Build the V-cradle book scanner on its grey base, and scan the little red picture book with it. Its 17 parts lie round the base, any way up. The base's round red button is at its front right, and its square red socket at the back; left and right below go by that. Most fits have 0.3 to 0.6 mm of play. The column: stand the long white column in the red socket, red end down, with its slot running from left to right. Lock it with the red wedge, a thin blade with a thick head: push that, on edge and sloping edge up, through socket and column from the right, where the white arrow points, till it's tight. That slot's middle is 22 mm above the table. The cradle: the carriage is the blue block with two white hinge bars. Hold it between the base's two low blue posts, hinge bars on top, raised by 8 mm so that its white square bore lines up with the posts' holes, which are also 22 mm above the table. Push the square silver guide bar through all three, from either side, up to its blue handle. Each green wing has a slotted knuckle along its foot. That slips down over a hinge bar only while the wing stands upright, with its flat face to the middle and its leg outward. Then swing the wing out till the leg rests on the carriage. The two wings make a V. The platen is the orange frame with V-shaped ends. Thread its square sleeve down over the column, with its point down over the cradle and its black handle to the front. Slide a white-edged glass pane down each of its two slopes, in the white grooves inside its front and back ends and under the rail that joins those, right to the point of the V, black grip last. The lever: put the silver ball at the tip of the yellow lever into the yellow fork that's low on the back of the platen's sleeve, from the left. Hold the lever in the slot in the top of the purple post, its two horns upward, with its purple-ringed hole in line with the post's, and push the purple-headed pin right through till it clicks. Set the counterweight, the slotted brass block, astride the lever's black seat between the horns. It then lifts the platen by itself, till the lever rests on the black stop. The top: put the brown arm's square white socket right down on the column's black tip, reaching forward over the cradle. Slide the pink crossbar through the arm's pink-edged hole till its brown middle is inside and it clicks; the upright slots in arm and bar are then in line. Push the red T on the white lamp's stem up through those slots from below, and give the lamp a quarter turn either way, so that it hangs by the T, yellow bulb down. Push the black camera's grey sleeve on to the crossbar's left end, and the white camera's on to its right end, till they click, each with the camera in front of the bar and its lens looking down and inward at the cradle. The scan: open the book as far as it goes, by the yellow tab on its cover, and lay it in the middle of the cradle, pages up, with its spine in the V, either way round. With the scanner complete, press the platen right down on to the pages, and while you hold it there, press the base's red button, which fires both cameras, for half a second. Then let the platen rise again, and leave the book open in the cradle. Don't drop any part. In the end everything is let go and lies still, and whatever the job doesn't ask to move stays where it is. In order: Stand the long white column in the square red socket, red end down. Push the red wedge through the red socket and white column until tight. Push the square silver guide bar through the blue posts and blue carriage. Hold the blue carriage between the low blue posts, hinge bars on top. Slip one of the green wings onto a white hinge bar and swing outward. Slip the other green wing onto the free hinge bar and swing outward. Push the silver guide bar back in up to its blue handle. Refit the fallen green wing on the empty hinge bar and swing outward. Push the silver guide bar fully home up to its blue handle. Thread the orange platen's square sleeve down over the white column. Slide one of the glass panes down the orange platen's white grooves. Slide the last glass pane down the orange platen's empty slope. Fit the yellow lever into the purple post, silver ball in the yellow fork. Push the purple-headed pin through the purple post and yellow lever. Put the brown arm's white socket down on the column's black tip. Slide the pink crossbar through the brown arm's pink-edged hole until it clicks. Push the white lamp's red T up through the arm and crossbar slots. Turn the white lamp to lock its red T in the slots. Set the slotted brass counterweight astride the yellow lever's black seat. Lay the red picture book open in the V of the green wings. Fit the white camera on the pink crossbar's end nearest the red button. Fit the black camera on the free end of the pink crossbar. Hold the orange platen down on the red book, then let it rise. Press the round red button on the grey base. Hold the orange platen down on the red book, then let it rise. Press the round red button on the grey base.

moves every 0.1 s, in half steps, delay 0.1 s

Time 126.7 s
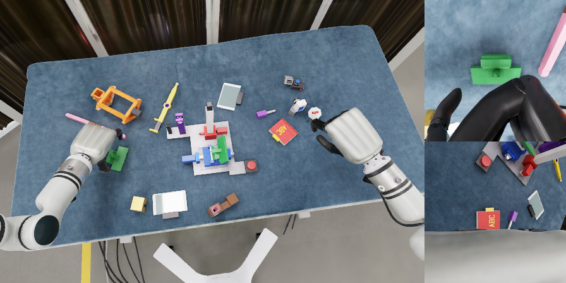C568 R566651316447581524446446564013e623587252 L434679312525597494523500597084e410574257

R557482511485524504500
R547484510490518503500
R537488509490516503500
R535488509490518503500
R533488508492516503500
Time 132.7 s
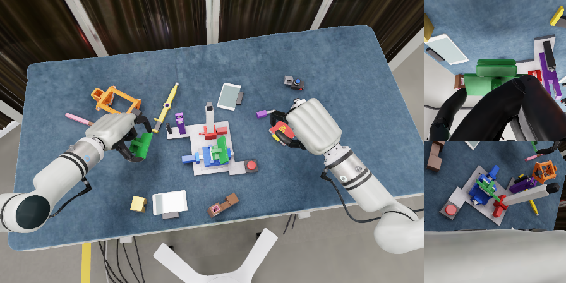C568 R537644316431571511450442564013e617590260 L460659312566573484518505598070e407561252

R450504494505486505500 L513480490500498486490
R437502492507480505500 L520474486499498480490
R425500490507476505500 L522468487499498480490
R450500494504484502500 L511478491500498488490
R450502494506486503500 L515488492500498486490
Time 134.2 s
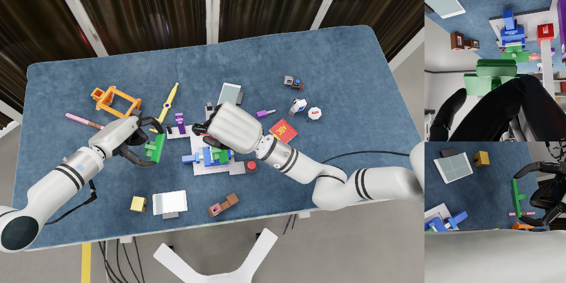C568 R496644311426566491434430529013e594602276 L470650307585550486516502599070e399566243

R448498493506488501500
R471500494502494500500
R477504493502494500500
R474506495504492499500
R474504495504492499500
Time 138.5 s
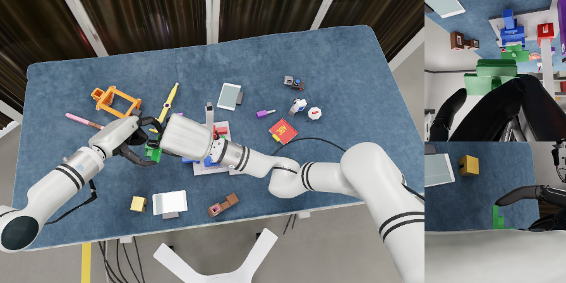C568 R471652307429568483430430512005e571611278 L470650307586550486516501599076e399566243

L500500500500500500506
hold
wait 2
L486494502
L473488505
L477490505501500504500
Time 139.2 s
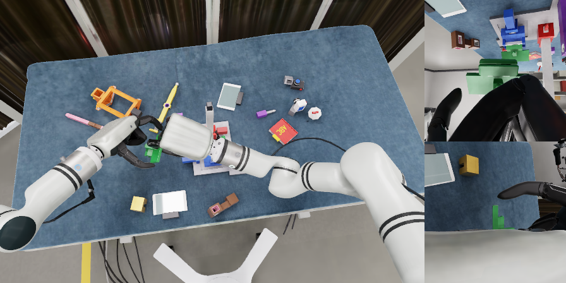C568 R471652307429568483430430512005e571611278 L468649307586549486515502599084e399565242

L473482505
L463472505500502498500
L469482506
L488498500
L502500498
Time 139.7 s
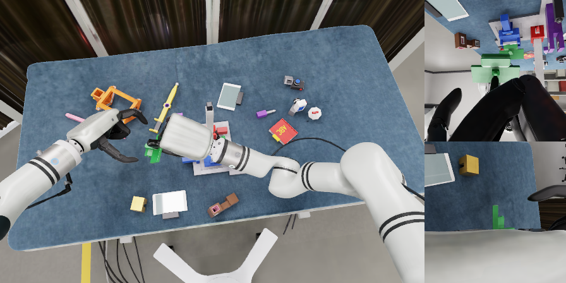C568 R471652307429568483430430512005e571611278 L461645309585550486515501599084e397561237

hold
hold
hold
R514500500502496484500 L476486499505496509500
R528502500502490470500 L450472500510492519500
R544502506500488466500 L432474497513486522500
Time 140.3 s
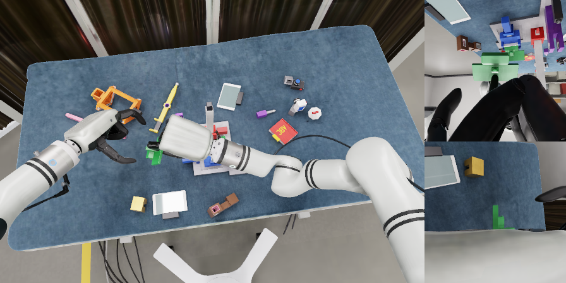C568 R472652306434573482425435510005e573607280 L458643308583555488515499599084e397559236

R552506507502488466500 L431484487515484524500
R540506505503492476500 L451494486510488515500
R543512510503492478500 L449498485510488513500
R556520507499490474500 L438504480514486518500
R553518513501494476500 L442506480512486516500
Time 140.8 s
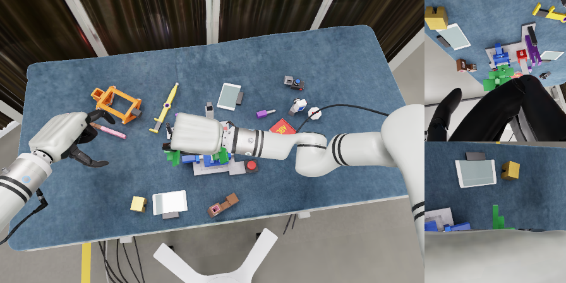C568 R483655307456587476411455503005e579589285 L443640305571570504506488599084e396553230

R547518512503494478500 L442508480512488514500
R545522510501492476500 L438510478514488514500
R546524516501492476500 L433512475514488516500
R540520517503492476500 L432510479514490516500
R534518517503492474500 L432510483514490516500
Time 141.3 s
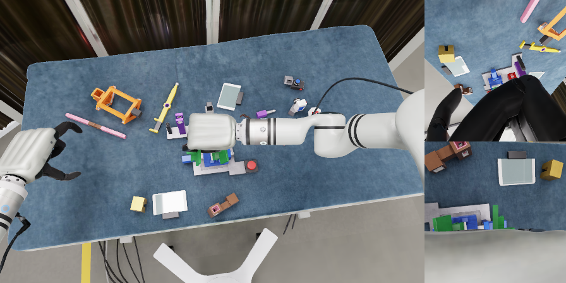C568 R495660309477593473403475496005e579579287 L426642300559578521498476597084e393557223

R528514516503494478500 L438510484512492516500
R521508513504496484500 L459506487509496509500
R517508510504496484500 L467508492509496511500
R515508508502496482500 L468512496511496511500
R513506508502496484500 L472512494509498509500
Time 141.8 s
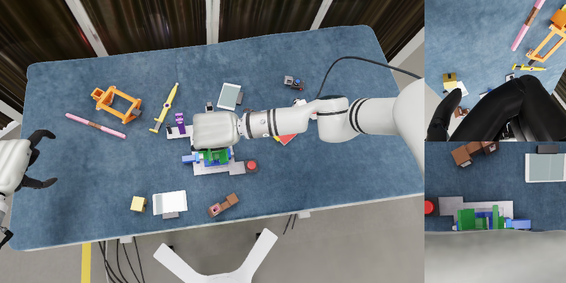C568 R501664311494596473401492491005e575573288 L413644298548582532496465594084e390563218

R511504507502496488500 L476510495507498509500
R509504507501496490500 L482506496505498507500
R509504507503498490500 L488506496503498504500
R507512507503500494500 L494504499
R507518507
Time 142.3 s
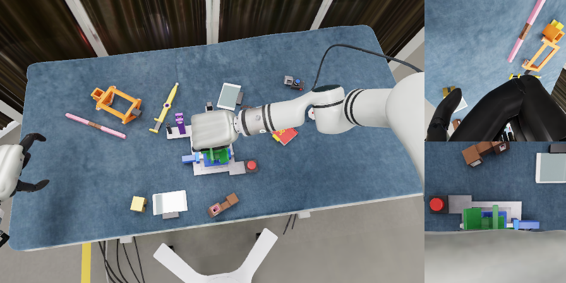C568 R501664311503596474401500488005e571570288 L408646297542583537497460592084e390568216

R509522505
R512524504
R504512501
R502504500
R502504500
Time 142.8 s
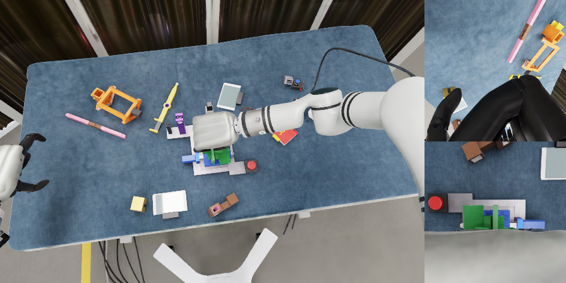C568 R502667312504597474401501488005e571572288 L408646297542583537497460592084e390568216

R502504500
R504504501
R504502502
R504502502
R502502500
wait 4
R504502502504500499500
R503504504506500499500
R504508502
R504512501
R504516499
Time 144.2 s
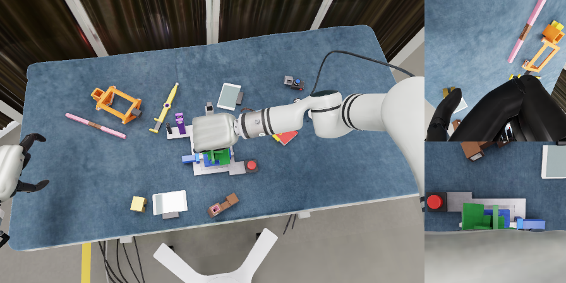C568 R502668312504597477401501488005e571572288 L408646297542583537497460592084e390568216

R506518499
R508520501
R510518501
R500500500500500500500
R500500500
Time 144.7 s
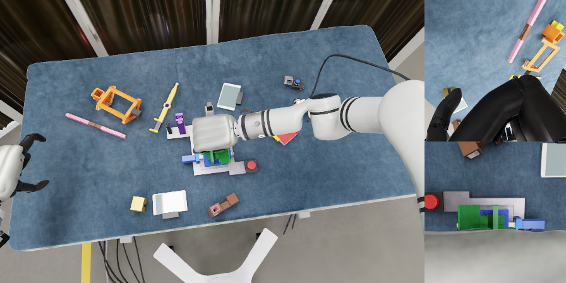C568 R502669312502597477401499488005e571574288 L408646297542583537497460592084e390568216

hold
hold
hold
hold
hold
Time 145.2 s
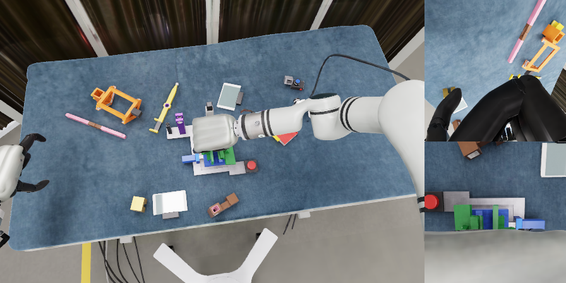C568 R502669312502597477401499489005e571574288 L408646297542583537497460592084e390568216

hold
hold
hold
hold
hold
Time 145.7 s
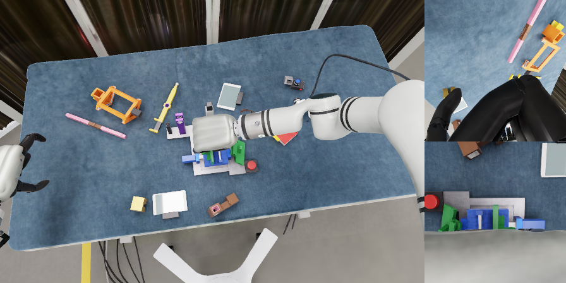C568 R502669312502597477401499489005e571574288 L408646297542583537497460592084e390568216

hold
R500494500
R500486502
R504488501
R506488499500498500500
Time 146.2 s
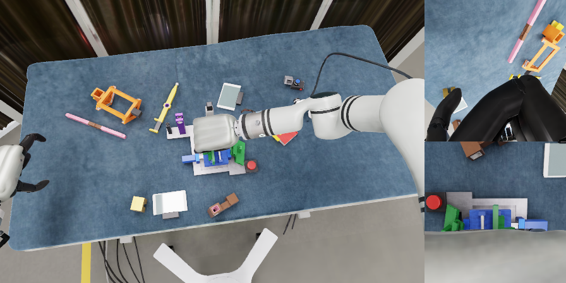C568 R503669312504597476401501489005e571573288 L408646297542583537497460592084e390568216

R506490497
R500490500
R496490499
R494492499
R494492499
R494492499
R494492499
R496494501
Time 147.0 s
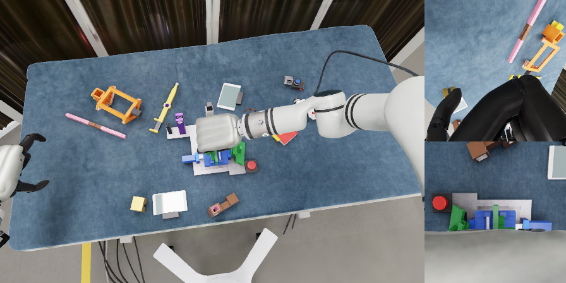C568 R504668312505597476401502488005e572572288 L408646297542583537497460592085e390568216

R496496501
hold
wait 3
R500506500
R500512498
R501512496
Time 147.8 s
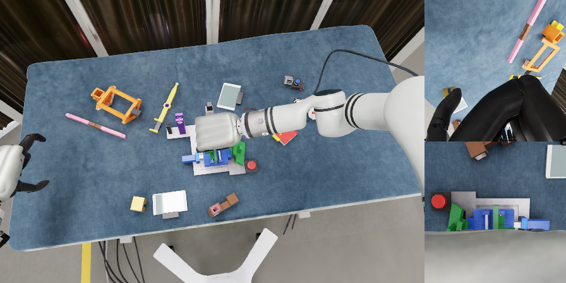C568 R504668312504597477401501488005e572572288 L408646297542583537497460592085e390568216

R502512496
R502516498
R502516498
R502516496
R504518497
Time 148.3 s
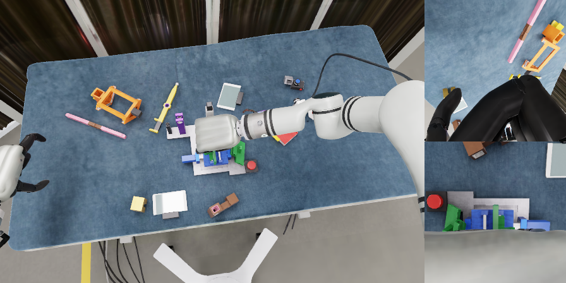C568 R503670312503597477401500488005e572574288 L408646297542583537497460592085e390568216

R500500500500500500500
R500500500
hold
hold
hold
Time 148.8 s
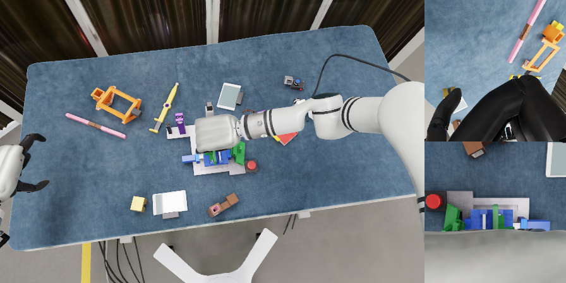C568 R503670312503597477401500488005e572575288 L408646297542583537497460592085e390568216

hold
R500500498510502499500
R500498498518502498500
R501502492508504499500
R501508494
R502510496
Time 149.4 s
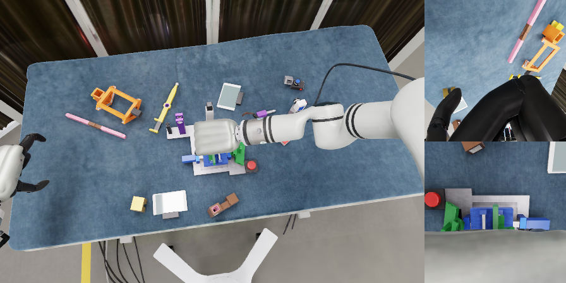C568 R503670312503599485401501489005e574573288 L408646297542583537497460592085e390568216

R504512499
R502510500
R502506500
R502504498
R502504498
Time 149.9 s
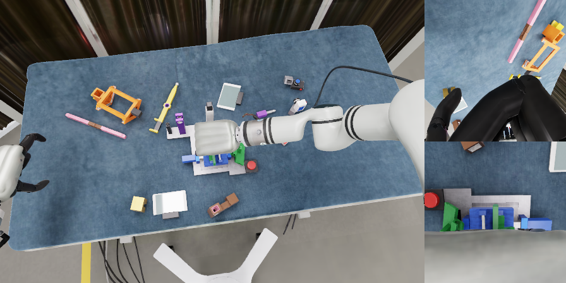C568 R503672312503599485401501489005e574574288 L408646297542583537497460592085e390568216

R502504498
R502504498
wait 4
R498500500501500490500
R496498501503500480500
R496498501503500476500
R496498501503502476500
R494498501503502478500
R494498501505500478500
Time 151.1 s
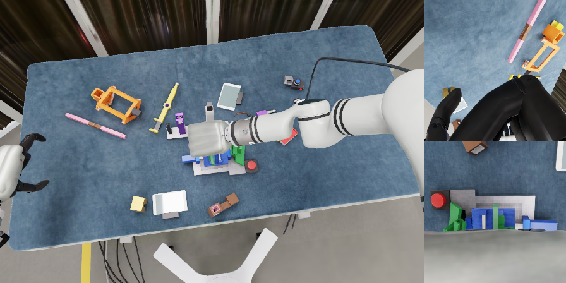C568 R502672312519597486402518491005e567567287 L408646297542583537497460592085e390568216

R494500499505500478500
R494502497503500478500
R494502499503500478500
R494502499505498476500
R494502499505498476500
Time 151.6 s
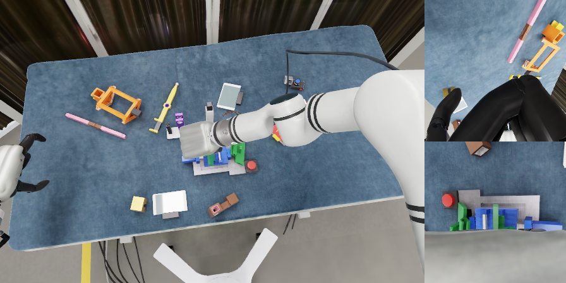C568 R500672312537592487407536493005e554560285 L408646297542583537497460592085e390568216

R492502499505498478500
R492502499505498478500
R492502497503498478500
R492502497503498478500
R492504497505496478500
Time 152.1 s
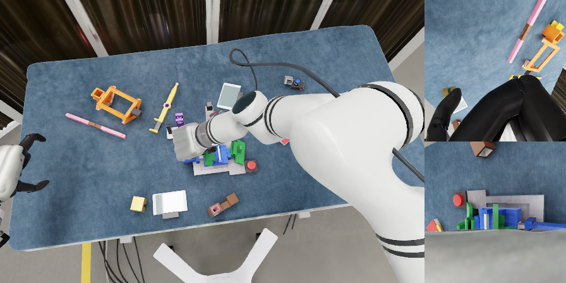C568 R499672312554584488416553495005e537557278 L408646297542583537497460592085e390568216

R494504497504496486500
R498502498501496494500
hold
hold
hold
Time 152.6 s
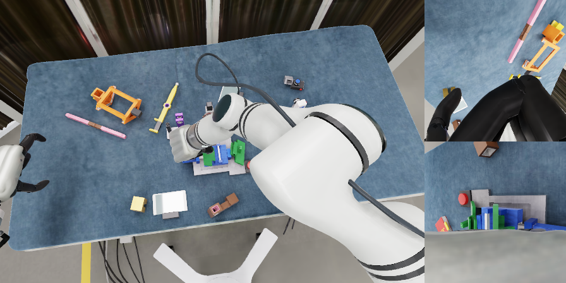C568 R498673312560579490420560495005e528558272 L408646297542583537497460592085e390568216

hold
R496502498
R494502497
R494500497
R492500497
R490502497
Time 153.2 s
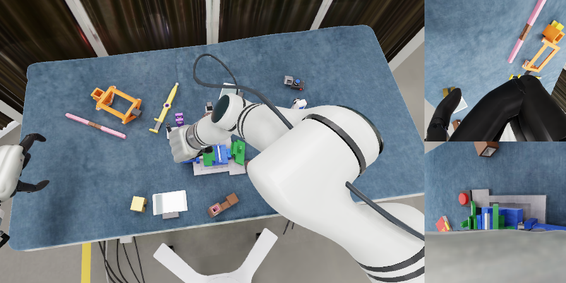C568 R498673312561579490421561495005e527558272 L408646297542583537497460592085e390568216

R488502496
R490500497
R493500495
R495500495
R495500495
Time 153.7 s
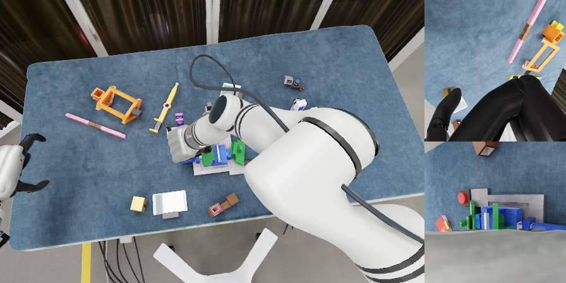C568 R497673312561579491421561495005e526558271 L408646297542583537497460592085e390568216

R495500495
R495500495
R495500495
R495500495
R493500495
R491500495
R491500495
R493500495
R493500495
R495500495
R497500496
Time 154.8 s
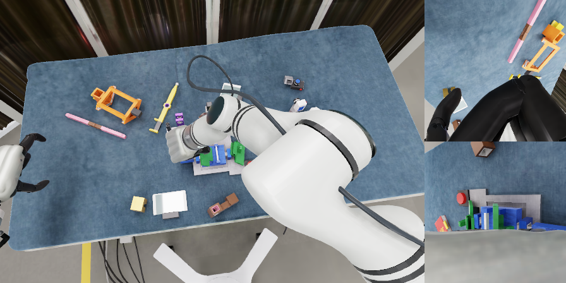C568 R497673311561579491421561495005e526559271 L408646297542583537497460592085e390568216

R496500498
R496500498
R496500498
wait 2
R502500498
R504500499
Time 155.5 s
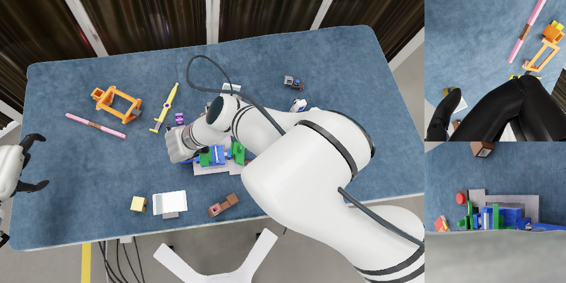C568 R496673311561579491421561495005e526559271 L408646297542583537497460592085e390568216

R504500499
hold
hold
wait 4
R502500500500500500519
R502500500500500500519
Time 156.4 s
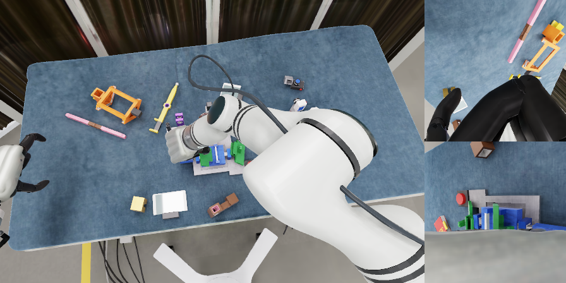C568 R496673311561579490420560495006e526558271 L408646297542583537497460592085e390568216

R500500500500500500508
R497498508
R497498508
hold
R494490503
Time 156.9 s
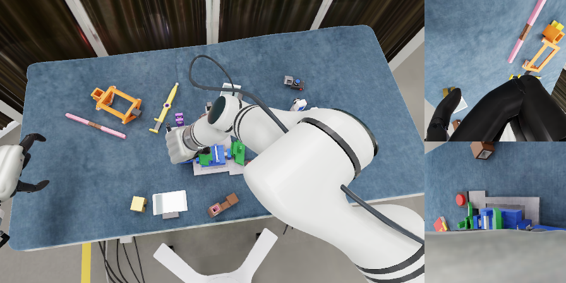C568 R496673311560579490420560494012e526558271 L408646297542583537497460592085e390568216

R485478504
R471462508
R462452511
R475468509
R492490503
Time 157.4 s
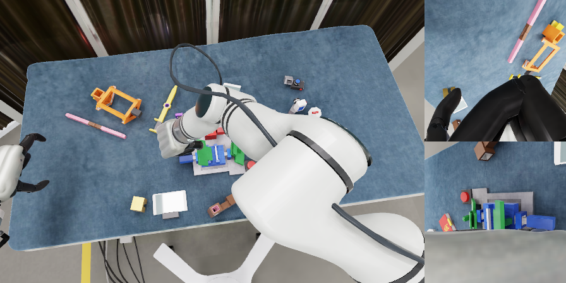C568 R491666312560579489420560495013e523556268 L408646297542583537497460592085e390568216

hold
hold
hold
R496474503501508510500 L524512505498504498460
R491446509499514520500 L545526512497508496460
R504434513499518524500 L559534514495508493460
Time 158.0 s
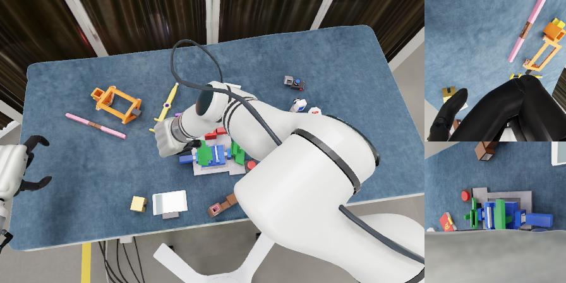C568 R490662312557581489418557497013e525553268 L411647298543583536498461592058e390570217

R524440513499518524500 L561536512493504493460
R533448508497520522500 L561532512493504491472
R541452509497520520500 L561532512493504491500
R549454510497520520500 L561534512493502493500
R555456511497520522500 L565534510491500491500
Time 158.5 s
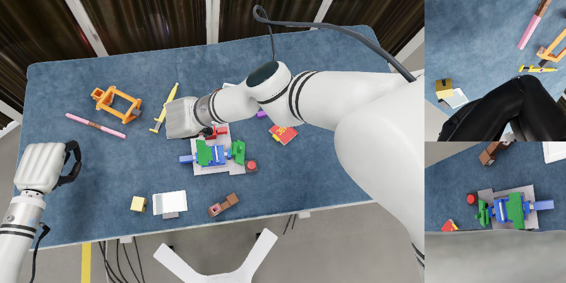C568 R497649315539590481409541508013e543540272 L426656301549582529500466594000e391578223

R559460512499520522500 L565534510489500489500
R563464512497522520500 L565534509489500489500
R565466512498522518500 L565534509489500491500
R567470513500520518500 L565534509489498491500
R569474511499522520500 L563534508489498489500
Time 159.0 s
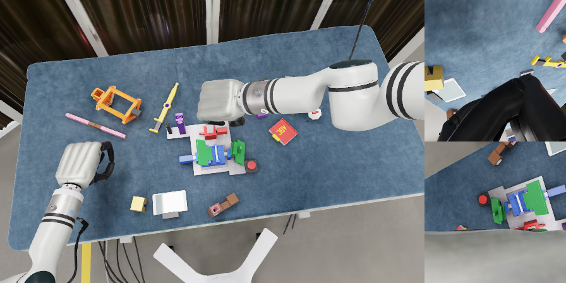C568 R511641318521595477406527522013e564535273 L440665303554581523498474597000e394587230

R571476511502522518500 L563536508487498488500
R541484507501514510500 L538522505493498495500
R542488505501514510500 L540520505493498493500
R558488507502518514500 L547532508491496491500
R575488512502524516500 L564538506489498489500
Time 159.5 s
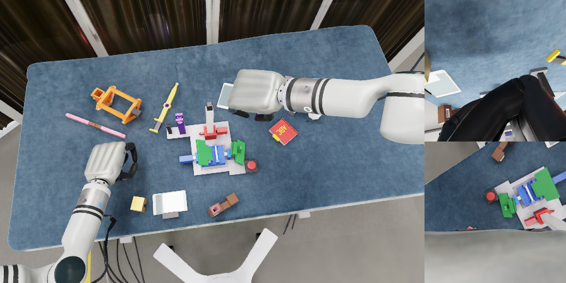C568 R527636320504597476408513537013e580534270 L454673305560578516494484599000e401597237

R573492512502522516500 L564540506489498491500
R573494510504522515500 L561538508489496491500
R573496510504524515500 L561538508489496489500
R572500505504526515500 L556534507491498489500
R576504506504526515500 L552528507491498489500
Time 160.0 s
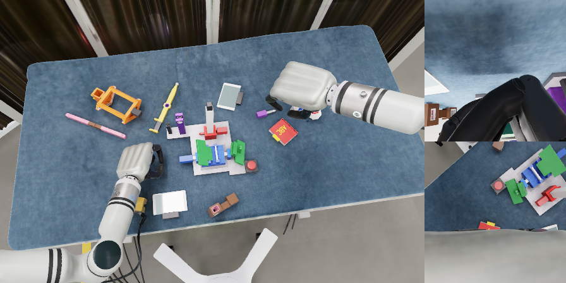C568 R545634322486597480416499554013e593536266 L470684306566574511490494599000e410606243

R566504503502522514500 L544522506493496491500
R566506505506522513500 L526510503497498496500
R570510505508526513500 L508502501
R559514500502522512500
R557516497502522512500
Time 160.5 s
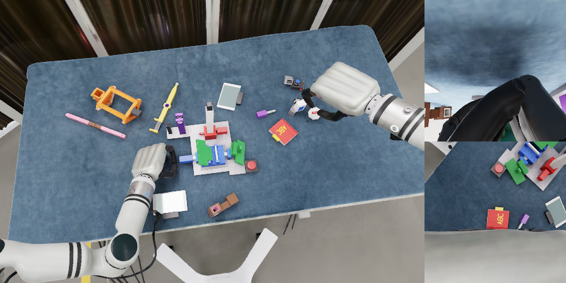C568 R562636323471595490430486570013e602542264 L477687307570571509489498599000e415610245

R565518498508528515500
R551516497505522511500
R543518494505520511500
R545516498508522513500
R543522494504522513500
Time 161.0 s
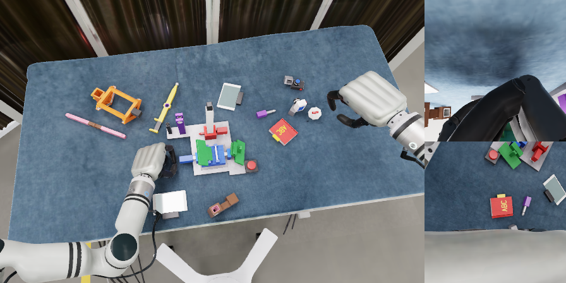C568 R575639323460592502447475581013e609551264 L477687307570571509489498599000e415610245

R533516494505518511500
R527514493505516509500
R525514495505516507500
R519510496503514506500
R515508496501510506500
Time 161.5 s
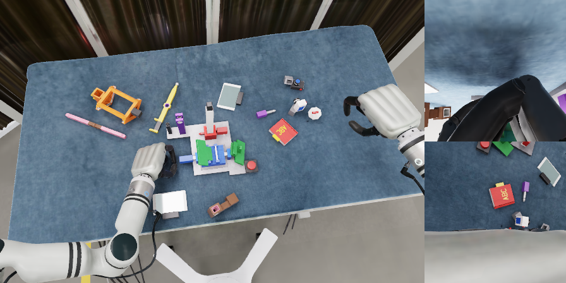C568 R583643322454588513462468587013e614561263 L477687307570571509489498599000e415610245

R512508498503510506500
R512508498505514509500
R513508496507516509500
R513508496505516509500
R506506497503510508500
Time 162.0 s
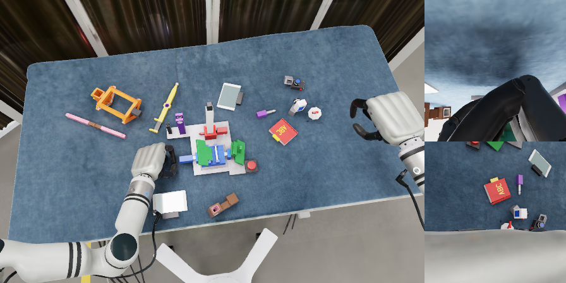C568 R586645321451584522474462589013e617567261 L477687307570571509489498599000e415610245

hold
hold
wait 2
L502500500
L506500503
L508500503
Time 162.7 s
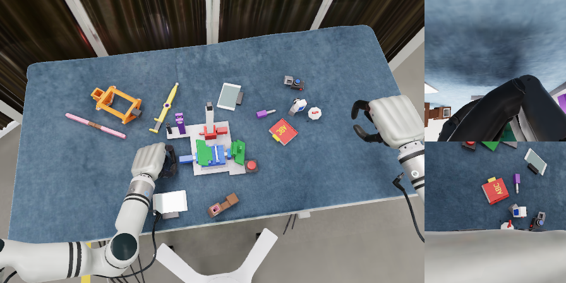C568 R587645321449583524478460589013e618570261 L477687307570571509489498599000e415610245

L512500502
L512500500
L512500500
L510500499
L510500501
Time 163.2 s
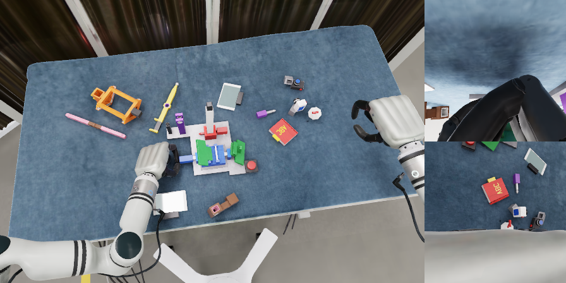C568 R587645321449583524478460589013e618570261 L479687308570571509489498599000e417611246

L512500500
L516500498
L512500498
L506500499
L504500499
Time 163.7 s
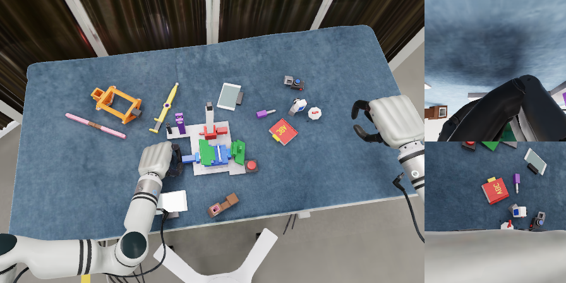C568 R587645321449583524478460589013e618570261 L481687308569571510488498599000e419612247

L504500499
L504500499
L500500500
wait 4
R473502503494508501540 L474496497502502502500
R449504507489514505540 L450494496503502504500
R425514504487510510540 L432482497507504511500
R427528501487510506540 L430470495508506513500
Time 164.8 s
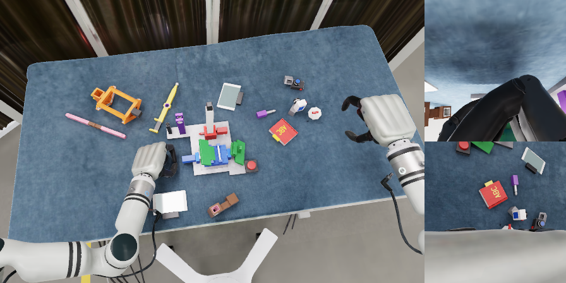C568 R581646322450583524485464592053e616571264 L475686307569572509490496599000e414609245

R430532499489510507526 L434466495508506513500
R428530497489508507510 L434466493510502513500
R432534495487508504500 L435464490513500512500
R432534495487508504500 L433464487513500512500
R452522496494504503500 L452476494507500509500
